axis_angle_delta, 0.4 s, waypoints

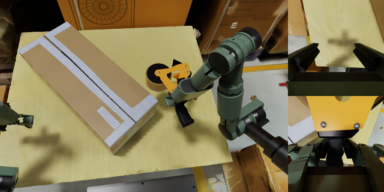R 427 -134 214, 17 3 -98, 17 -99 0, 35. L 415 459 125, 3 1 -100, 3 -100 -1, 75. Camera 148 67 860, 43 -11 -89, -12 -99 7

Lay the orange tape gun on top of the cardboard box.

right position: 0.0 6.4 0.0; rotation: 0.00 0.01 1.00 25.5; gripper: 0.0
left position: 0.0 0.0 0.0
